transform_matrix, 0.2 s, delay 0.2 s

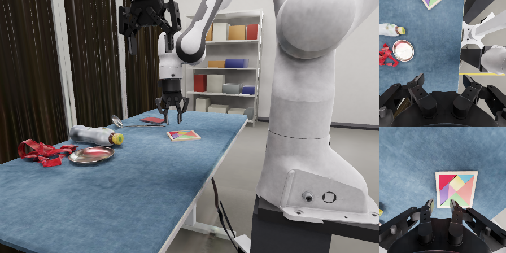R 423 -89 74, -8 10 -99, -83 -56 1, 38. L 326 246 315, -2 -2 -100, -100 1 2, 85. Camera 41 762 284, 33 -91 -25, -94 -34 0
right matrix: 0.551 -0.831 -0.076 0.423 -0.825 -0.556 0.099 -0.089 -0.125 0.008 -0.992 0.074; gripper: 0.038
left matrix: -0.012 -1.000 -0.020 0.326 -1.000 0.013 -0.025 0.246 0.025 0.020 -0.999 0.315; gripper: 0.085

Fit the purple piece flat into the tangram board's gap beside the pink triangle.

right matrix: 0.563 -0.823 -0.068 0.418 -0.818 -0.567 0.095 -0.094 -0.117 0.002 -0.993 0.125
